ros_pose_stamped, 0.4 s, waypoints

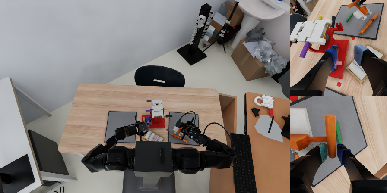R 269 -226 107, 50 8 -86, 78 -48 41, 13. L 235 23 193, 36 -82 -45, -93 -26 -26, 26. Camera -111 17 1246, 47 2 -88, 2 -100 -2
right_pose: {position: {x: 0.2693, y: -0.2256, z: 0.1069}, orientation: {x: 0.824, y: 0.501, z: 0.246, w: 0.098}}
right_gripper: {position: 0.0126}
left_pose: {position: {x: 0.2348, y: 0.0229, z: 0.1931}, orientation: {x: 0.634, y: -0.567, z: 0.478, w: 0.219}}
left_gripper: {position: 0.0261}

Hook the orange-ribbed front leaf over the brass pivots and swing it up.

right_pose: {position: {x: 0.2530, y: -0.1815, z: 0.1442}, orientation: {x: 0.691, y: 0.554, z: 0.433, w: 0.168}}
right_gripper: {position: 0.0000}
left_pose: {position: {x: 0.2261, y: -0.0073, z: 0.2201}, orientation: {x: 0.765, y: -0.442, z: 0.346, w: 0.315}}
left_gripper: {position: 0.0254}
